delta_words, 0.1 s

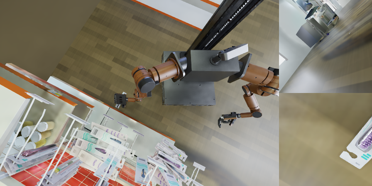R -255 1700 216, 10 98 20, 79 4 -61, 37, tips -95 -77 146, -95 -113 150, -71 -131 148, -37 -90 44, -19 -109 35. L 1022 1543 -101, 26 37 -89, -96 9 -25, 85, tips -95 67 155, -128 156 153, -104 176 151, -37 91 42, -19 109 35. Base. Head 24 29. Camera 1605, 0 98 18, 100 0 0

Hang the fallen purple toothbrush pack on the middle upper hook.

R down 2 near 1 close 1t500500500i500500500m500500500r500500500l500500499 L right 0 tipaway 0 close 1t500500500i500500500m500500500l500500501 B500500500
